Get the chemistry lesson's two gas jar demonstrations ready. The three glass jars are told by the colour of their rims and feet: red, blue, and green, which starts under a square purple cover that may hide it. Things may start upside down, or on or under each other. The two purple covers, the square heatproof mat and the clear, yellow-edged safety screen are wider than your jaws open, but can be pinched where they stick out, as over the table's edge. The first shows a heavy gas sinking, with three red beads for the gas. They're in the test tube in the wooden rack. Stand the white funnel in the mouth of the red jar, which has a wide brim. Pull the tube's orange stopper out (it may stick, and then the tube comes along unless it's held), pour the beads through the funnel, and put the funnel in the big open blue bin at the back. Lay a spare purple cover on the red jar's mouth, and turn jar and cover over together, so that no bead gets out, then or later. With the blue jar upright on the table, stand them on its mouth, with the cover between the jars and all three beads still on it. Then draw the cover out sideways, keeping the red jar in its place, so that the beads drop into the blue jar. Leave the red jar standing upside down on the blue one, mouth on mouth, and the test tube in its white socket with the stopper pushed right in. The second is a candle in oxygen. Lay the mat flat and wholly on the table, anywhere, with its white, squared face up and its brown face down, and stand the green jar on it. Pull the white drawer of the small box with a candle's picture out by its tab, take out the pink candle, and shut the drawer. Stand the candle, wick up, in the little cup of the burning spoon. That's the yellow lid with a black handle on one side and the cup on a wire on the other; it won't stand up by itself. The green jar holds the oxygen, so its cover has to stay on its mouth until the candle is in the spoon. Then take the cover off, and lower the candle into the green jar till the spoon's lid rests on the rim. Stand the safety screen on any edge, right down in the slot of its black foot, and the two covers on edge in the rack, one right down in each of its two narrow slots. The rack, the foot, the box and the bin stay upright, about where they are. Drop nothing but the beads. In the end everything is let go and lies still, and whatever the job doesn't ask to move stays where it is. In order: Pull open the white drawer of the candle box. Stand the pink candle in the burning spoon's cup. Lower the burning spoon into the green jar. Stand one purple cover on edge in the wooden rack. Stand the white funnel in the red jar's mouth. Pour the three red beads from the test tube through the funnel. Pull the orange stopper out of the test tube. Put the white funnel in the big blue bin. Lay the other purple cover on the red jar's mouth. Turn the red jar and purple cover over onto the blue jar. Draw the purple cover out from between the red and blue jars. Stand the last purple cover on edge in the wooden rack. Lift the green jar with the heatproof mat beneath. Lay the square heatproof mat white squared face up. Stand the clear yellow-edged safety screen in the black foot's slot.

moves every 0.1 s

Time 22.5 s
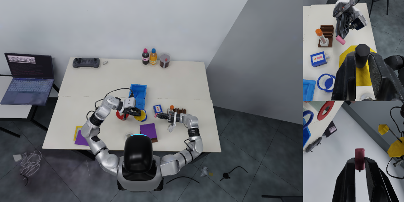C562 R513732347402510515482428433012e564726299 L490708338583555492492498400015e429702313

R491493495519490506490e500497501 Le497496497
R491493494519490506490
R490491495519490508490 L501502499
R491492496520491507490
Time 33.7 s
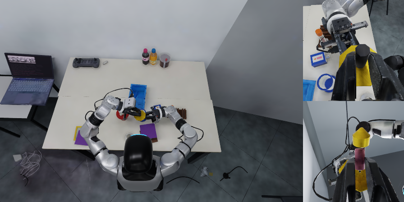C562 R491721339404488476525499403012e556715312 L490708338584554492492498400015e428701313

R500512499
R501511499500499498490
R503510500501500496490
R504509500501499495490
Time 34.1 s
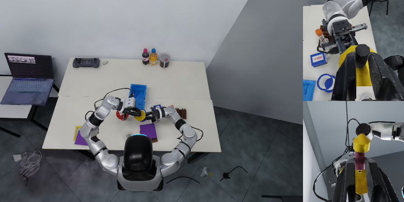C562 R491722339404488475525500403012e555716312 L490708338584554492492498400015e428701313

R505509500501499494490
R504507500501500492490
R502507499501500489490
R500507498502500486490
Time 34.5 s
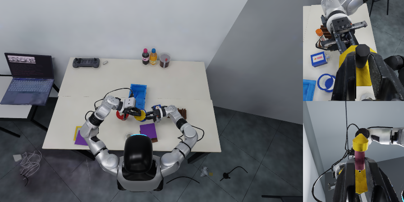C562 R492723339403497475525501403012e556713312 L490708338584554492492498400015e428701313

R499508498503500484490
R498508498503500483490
R498508498503500482490
R498508498503501481490
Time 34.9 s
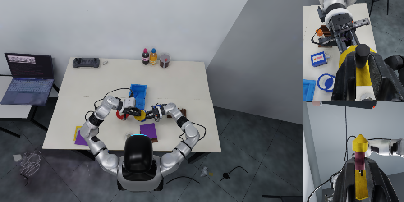C562 R490723339404515475526502403012e556707311 L490708338584554492492498400015e428701313

R498508498503501481490
R499508499502501483490
R499508500501501486490
R501508500500501491490
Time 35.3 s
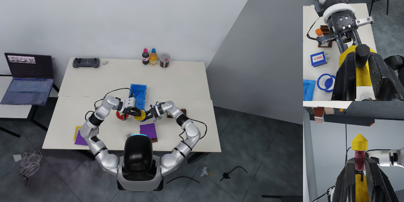C562 R489722338408531476526501404012e556702311 L490708338584554492492498400015e428701313

R503508500499501495490
R503508501499501497490
R503507501499501497490
R503507501499501497490
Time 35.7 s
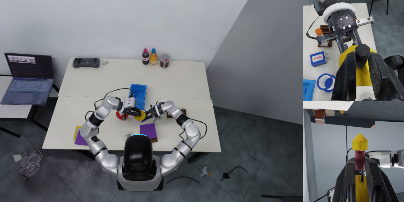C562 R489723338409532476526501403012e556702311 L490708338583555492492497400015e428701313

R503507500499501497490
R502506500
R502505500
R501504501 L500498500
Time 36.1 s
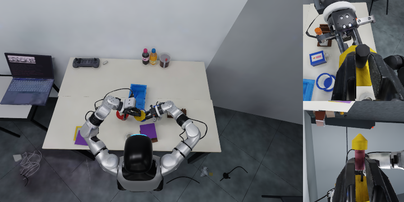C562 R489723338409534477525501403012e556701311 L490709338583555492492497400015e428701313

R501504500 L500498500
R501503500 L500498500
R501503501 L500498500
R501503500 L500498500
R501503500 L500498500
R501503501 L500498500
R501503500 L500498500
R501503500
R501503501
R501503500
R501503500
R501499500
R501496500
R501494500499500501490
R501494500498500503490
R501494500497500507490
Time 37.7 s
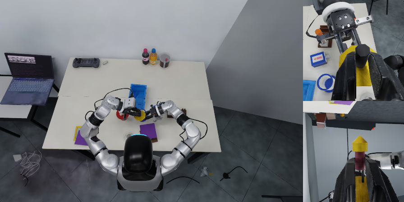C562 R490723338409535477525499403012e556702311 L490707338584554492491499400015e428701313

R501494501497500511490
R500491501497499517490 L500505501
R500490501496499520490 L500505501
R500490501496499522490 L500504500
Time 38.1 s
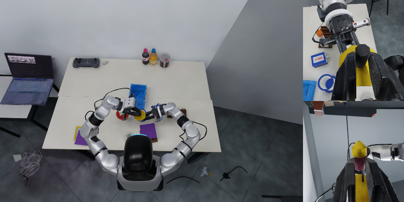C562 R491724338405519475525497403012e556707311 L490707338584554492491499400015e428701313

R501489502496500523490 L500503500
R501488502498500522490 L500502500
R502487502498500520490
R502487502499500516490
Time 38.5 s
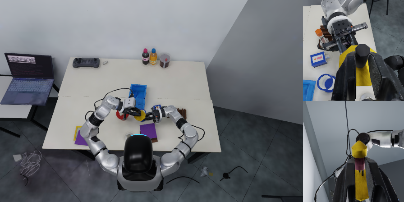C562 R491724338403498475525495403012e556713311 L490708338584554492492498400015e428701313

R502486503500501514490
R502487502502501510490
R502487502502501508490
R501487502503500506490
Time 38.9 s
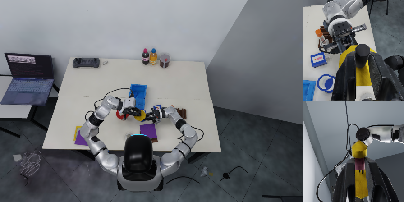C562 R491724338404492475525495403012e556716312 L490708338584554492491498400015e428701313

R501487502503500506490
R501488502503501505490
R501488502503501505490
R500490502502501504490
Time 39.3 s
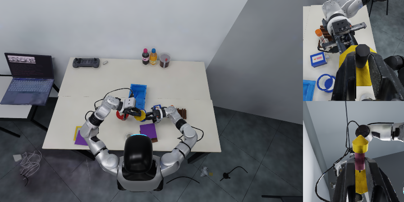C562 R492723339404489475525497403012e556716312 L490708338584554492492498400015e428701313

R500493502501501503490
R499496501
R499498500
hold
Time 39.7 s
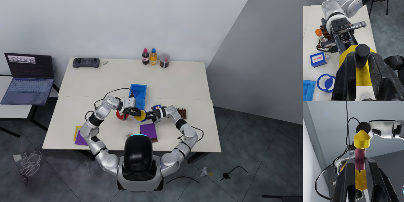C562 R492721339404488476525498403012e556716312 L490708338584554492492498400015e428701313

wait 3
R498499499
R497499498500500499490
R497501498
R497503498
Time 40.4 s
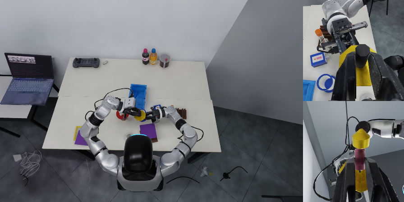C562 R491721339404487476525498403012e556715312 L490708338584554492492498400015e428701313

R498507499
R499510498
R500511499501499497490
R502511500501499496490
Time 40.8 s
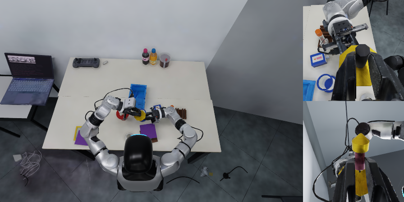C562 R490722338404488475525499403012e556716312 L490708338584554492492498400015e428701313

R503509500501499495490
R504507500501500494490
R503506500501500492490
R503506500502500490490
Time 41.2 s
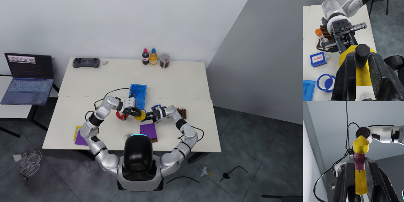C562 R491723339403494475525500403012e556714311 L490708338584554492492498400015e428701313

R500506499502499487490
R499507499503500485490
R498507499503500482490
R498507498503500481490
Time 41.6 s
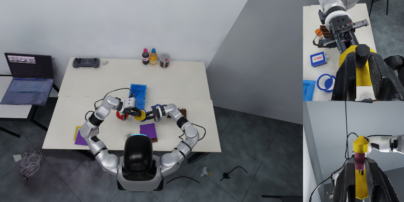C562 R491723339404510475526500403012e556709311 L490708338584554492492498400015e428701313

R497507498503500481490
R498507499503501481490
R499507499503501483490
R500508500502501485490
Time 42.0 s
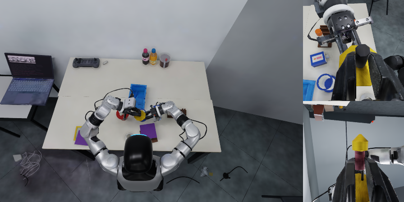C562 R489722338408529475526501403012e556703311 L490708338584554492492498400015e428701313

R501508500501501490490
R502507501500501494490
R502507501499501497490
R502507501
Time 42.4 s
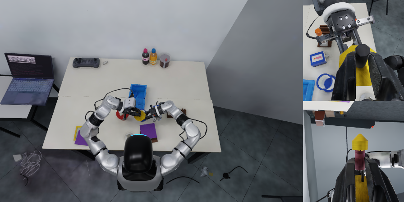C562 R489723338409533476526500403012e556701311 L490708338583555492492497400015e428701313

R502507501
R502507501
R502506501
R502506501
R502505500
R502504501
R501504501
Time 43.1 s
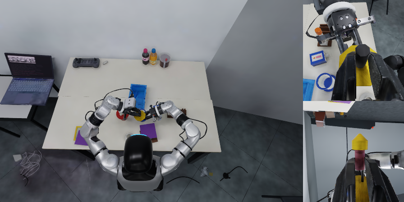C562 R489723338409534476526501403012e556701311 L490708338583555492492497400015e428701313

R501503501 L500498500
R501503500
R501503500
R501503500
R501503500
R501503500
R501503500
R501503500
R501503500
R501500500
R501496500
R502495500499500500490
R502494500499500502490
R502494500497500507490
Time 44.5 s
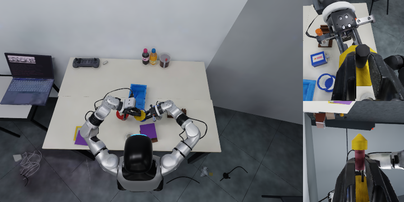C562 R489723338409534476526500403012e556701311 L490708338583555492492498400015e428701313

R502495501496500511490
R503495501495500516490
R503494502496500519490
R501490501496500522490
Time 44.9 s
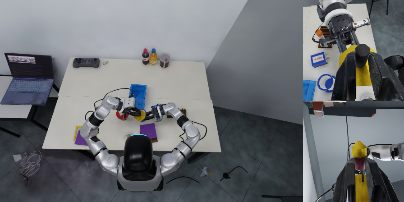C562 R491724338405519475525496403012e556706311 L490707338584554492491498400015e428701313

R501487502497500523490 L500503501
R502487502497500521490 L500502501
R502487502498500520490 L500502500
R502487502499500516490 L500502500
